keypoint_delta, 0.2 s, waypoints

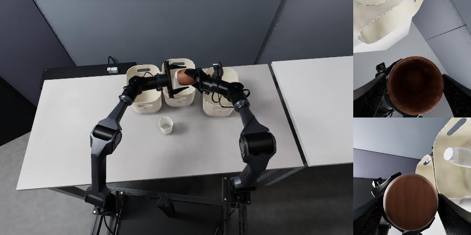R 49 768 604, -76 27 59, 32 95 -3, 75. L 18 776 611, 95 15 27, -13 -60 79, 82. Camera 1062, -2 89 46, 100 2 0

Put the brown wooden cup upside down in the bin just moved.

R500500499506512502495483503 L500500500498491514503510485
